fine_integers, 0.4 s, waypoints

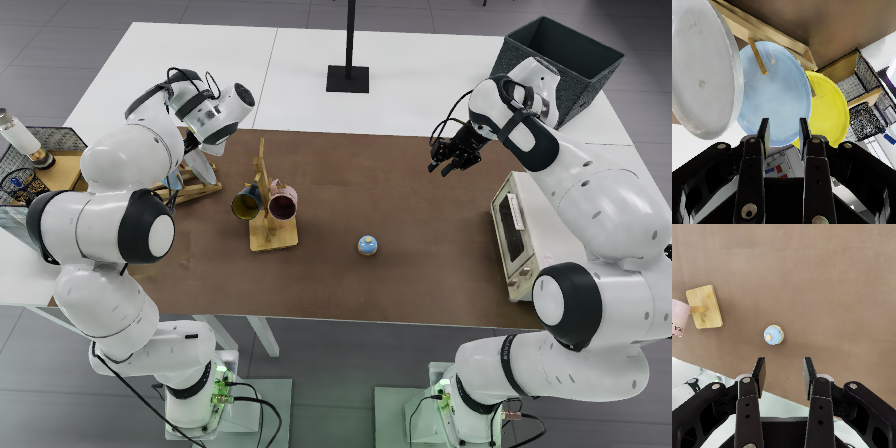R 493 -267 303, -2 42 -91, 4 -91 -42, 42. L 574 504 231, 1 73 -68, -87 34 36, 31. Camera -183 -1 1040, 55 1 -84, 4 -100 2
49349,-26697,30252,-27060,-613,130,4155,57389,50380,23126,-12849,22077,9609,3112

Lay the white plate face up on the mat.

49347,-26716,30244,-27077,-622,141,4189,61261,46422,20551,-10850,24334,11605,3150
